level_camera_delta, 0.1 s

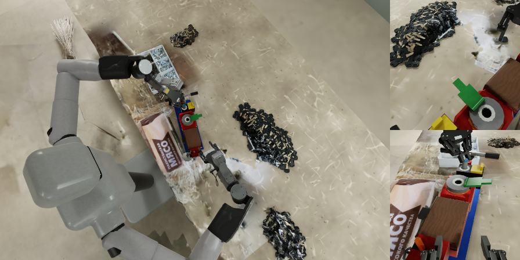R 59 891 141, -47 41 78, 86 2 50, 51. L -49 892 355, 63 71 -32, -46 1 -89, 15. Camera 1046, 1 97 24, 100 -1 0

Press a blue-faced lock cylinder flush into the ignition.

R500500500500500500501 L500500500500500500485
